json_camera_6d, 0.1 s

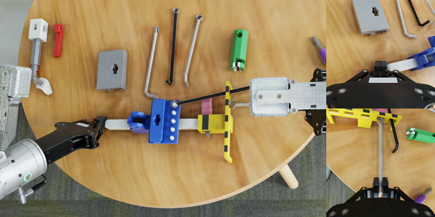R 206 -7 686, -21 4 98, 1 -100 4, 5. L -105 24 794, 62 -34 71, 78 15 -61, 0. Camera 715, -29 -29 -91
{"right": {"position": [0.206, -0.007, 0.686], "rotation": [-0.978, -0.014, -0.208, 0.007, -0.999, 0.038], "gripper": 0.005}, "left": {"position": [-0.105, 0.024, 0.794], "rotation": [-0.101, -0.930, -0.354, 0.780, 0.147, -0.608], "gripper": 0.000}}

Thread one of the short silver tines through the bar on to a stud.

{"right": {"position": [0.194, -0.007, 0.689], "rotation": [-0.976, -0.013, -0.217, 0.005, -0.999, 0.037], "gripper": 0.000}, "left": {"position": [-0.105, 0.024, 0.794], "rotation": [-0.101, -0.930, -0.354, 0.779, 0.148, -0.610], "gripper": 0.000}}
